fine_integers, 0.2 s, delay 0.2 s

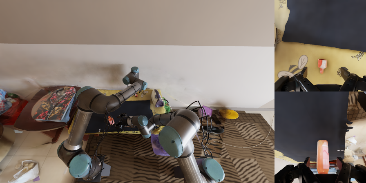R 344 258 149, 22 81 -55, -97 26 0, 74. L 697 84 132, -8 -1 -100, -18 98 0, 87. Camera -49 54 1049, 64 1 -77, 2 -100 0
34391,25794,14949,-13713,17815,7362,7420,69710,8419,13198,2785,-30437,103,8738

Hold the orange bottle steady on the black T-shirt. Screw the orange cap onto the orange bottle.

35009,28492,13330,-13713,17815,7362,6248,69375,8146,10338,1961,-30474,84,5360
